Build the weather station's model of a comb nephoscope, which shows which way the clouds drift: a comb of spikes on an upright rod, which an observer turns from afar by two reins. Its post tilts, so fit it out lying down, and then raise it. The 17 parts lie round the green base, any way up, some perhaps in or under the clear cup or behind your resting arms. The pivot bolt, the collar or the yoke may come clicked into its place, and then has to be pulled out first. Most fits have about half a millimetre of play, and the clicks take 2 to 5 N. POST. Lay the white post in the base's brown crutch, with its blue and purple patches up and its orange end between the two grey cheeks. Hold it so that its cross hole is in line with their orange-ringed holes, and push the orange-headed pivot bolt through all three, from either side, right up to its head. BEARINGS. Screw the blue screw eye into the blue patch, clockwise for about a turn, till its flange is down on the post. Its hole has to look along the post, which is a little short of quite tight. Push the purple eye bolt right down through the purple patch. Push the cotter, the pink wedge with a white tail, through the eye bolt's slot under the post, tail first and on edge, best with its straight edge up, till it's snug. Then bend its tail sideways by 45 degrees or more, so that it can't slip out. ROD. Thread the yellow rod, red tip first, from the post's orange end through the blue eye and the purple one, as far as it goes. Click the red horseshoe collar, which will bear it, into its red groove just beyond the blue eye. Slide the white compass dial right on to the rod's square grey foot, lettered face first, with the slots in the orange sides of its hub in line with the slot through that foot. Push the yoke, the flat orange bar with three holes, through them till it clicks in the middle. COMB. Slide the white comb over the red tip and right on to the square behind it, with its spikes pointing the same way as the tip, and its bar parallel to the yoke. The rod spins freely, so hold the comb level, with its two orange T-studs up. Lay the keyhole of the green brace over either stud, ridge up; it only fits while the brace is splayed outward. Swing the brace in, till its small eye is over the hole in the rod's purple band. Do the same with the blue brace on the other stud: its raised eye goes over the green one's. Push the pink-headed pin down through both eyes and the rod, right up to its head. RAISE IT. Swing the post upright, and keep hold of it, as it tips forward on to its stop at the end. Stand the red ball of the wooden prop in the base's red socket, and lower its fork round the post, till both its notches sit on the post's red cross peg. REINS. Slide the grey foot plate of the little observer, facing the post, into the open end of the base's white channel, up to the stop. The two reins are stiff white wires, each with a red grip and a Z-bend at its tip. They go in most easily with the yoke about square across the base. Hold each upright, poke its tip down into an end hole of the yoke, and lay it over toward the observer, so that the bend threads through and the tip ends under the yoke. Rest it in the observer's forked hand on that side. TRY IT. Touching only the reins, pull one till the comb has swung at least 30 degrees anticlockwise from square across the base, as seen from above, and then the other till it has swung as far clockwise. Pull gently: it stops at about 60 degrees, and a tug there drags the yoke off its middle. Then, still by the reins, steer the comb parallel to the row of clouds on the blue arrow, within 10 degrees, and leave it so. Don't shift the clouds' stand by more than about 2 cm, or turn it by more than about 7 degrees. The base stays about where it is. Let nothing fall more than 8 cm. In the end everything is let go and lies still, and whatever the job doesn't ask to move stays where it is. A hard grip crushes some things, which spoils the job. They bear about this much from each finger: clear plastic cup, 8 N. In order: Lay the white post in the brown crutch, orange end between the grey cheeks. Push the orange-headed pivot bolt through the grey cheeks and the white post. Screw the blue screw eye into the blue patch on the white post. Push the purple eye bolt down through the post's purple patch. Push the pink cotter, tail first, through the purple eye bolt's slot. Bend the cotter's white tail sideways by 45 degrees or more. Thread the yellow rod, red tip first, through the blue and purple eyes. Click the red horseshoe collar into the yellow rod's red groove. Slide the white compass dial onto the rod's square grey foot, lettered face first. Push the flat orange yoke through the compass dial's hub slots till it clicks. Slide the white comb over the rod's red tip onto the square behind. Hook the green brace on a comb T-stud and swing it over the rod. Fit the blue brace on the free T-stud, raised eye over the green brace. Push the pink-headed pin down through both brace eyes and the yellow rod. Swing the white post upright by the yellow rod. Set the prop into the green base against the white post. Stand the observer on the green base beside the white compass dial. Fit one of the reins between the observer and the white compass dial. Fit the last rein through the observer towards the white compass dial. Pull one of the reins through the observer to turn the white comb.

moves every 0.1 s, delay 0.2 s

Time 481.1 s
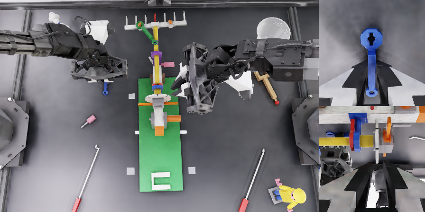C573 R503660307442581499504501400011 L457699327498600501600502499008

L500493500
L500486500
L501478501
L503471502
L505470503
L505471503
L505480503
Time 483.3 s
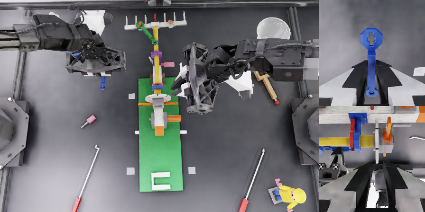C573 R503660307442581499504501400011 L458689327499600501600501499008

L495517497
L495516497
L494517497
L495514497
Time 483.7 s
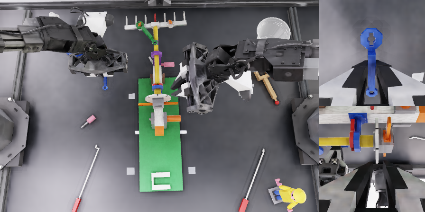C573 R503660307442581499504501400011 L459691328501600502600499500008

L494514497
L494514496
L494512497
L494510496
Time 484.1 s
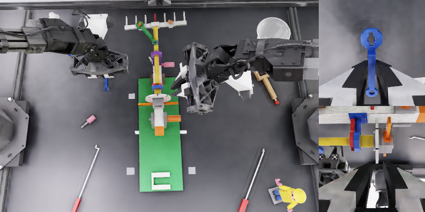C573 R503660307442581499504501400011 L459694328501600502600499500008

L494509497
L494509497
L494509496
L494508496
L496505497
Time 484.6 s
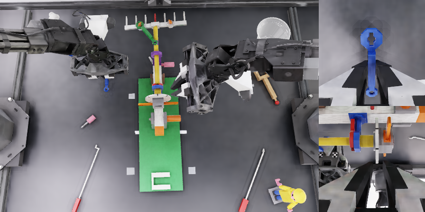C573 R503660307442581499504501400011 L459695328500600502600500500008

L497504498
L498502499
hold
hold
